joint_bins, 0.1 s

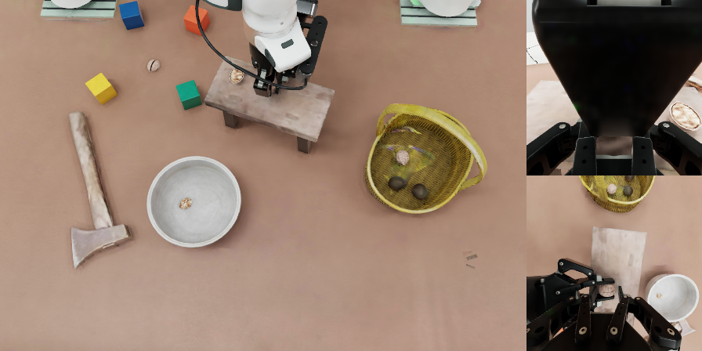R joints 40 31 18 -87 -10 116 -16, 401 43 224, 0 1 -100, 97 -25 0, 49. L joints -101 17 38 -135 114 132 -155, 403 44 208, 93 -24 -29, -25 -97 0, 32. Camera 873 49 1033, -31 -2 -95, -3 100 -1

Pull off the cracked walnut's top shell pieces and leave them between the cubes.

128 128 128 128 128 128 128 141 128 128 128 128 128 128 128 0
